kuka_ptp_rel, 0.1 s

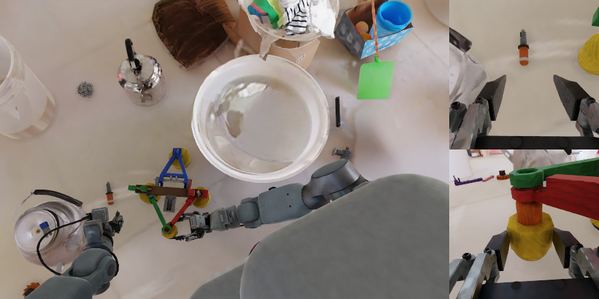R joints -41 80 -69 45 32 38 -3, 263 205 46, 25 93 -27, 96 -27 -1, 50. L joints 19 -19 76 -98 -76 -2 -27, 393 361 122, 59 -3 -81, -25 -96 -14, 58. Camera 110 68 1198, 28 -14 -95, -44 -90 0

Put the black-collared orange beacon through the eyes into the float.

R: GRIP(8.4)
L: PTP_REL {A1 0.13, A2 -0.03, A3 -0.24, A4 -0.02, A5 -0.65, A6 0.23, A7 -0.34}
L: GRIP(59.7)
